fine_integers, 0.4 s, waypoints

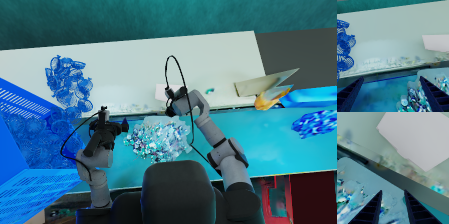R 503 -62 73, 29 24 -93, 45 -89 -9, 41. L 440 225 226, 80 -12 -59, -16 -99 -2, 103. Camera 78 -14 1220, 35 -2 -94, -9 -100 -1
50344,-6150,7348,-28482,-6538,-5080,4102,43987,22529,22629,27462,-2355,13913,10340

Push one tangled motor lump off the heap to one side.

50190,-5949,5135,-28499,-6572,-5025,4020,43988,22529,22629,27462,-2355,13913,10340
